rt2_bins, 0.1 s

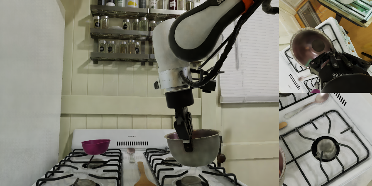R 391 115 108, -2 -23 -97, -51 84 -18, 10. Camera 47 529 209, 81 -58 9, -58 -82 0

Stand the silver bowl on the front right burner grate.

0 127 129 126 128 128 128 255
